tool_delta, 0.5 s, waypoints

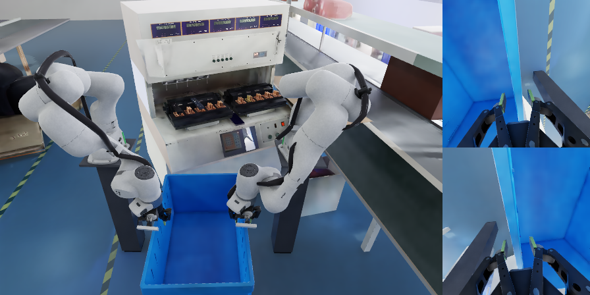R 100 970 863, -1 99 17, -100 -1 -3, 58. L -286 972 852, -1 98 18, -100 -1 -4, 58. Camera 800, 0 55 83, 100 0 0

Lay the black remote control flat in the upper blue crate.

R446498354500499499499 L443499352500498499499
